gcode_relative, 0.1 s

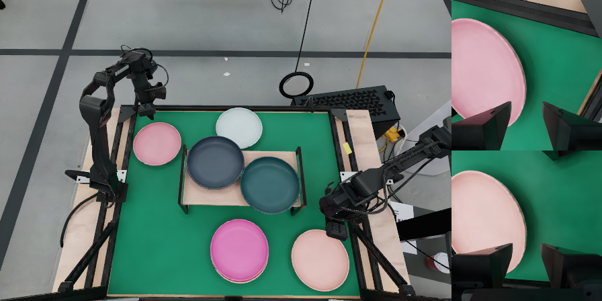R -130 -327 68, -38 11 -92, 88 -25 -40, 35. L 308 341 68, -38 -10 -92, 89 23 -39, 35. Camera -276 28 1013, 41 0 -91, 1 -100 0

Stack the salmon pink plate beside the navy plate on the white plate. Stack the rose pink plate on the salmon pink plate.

T1 G91 G1 X-2.6 Y0.0 Z-5.6 A-0.1 B-0.4 C0.3 S35.5
T2 G91 G1 X-2.7 Y0.3 Z-5.1 A0.0 B0.0 C0.0 S36.1
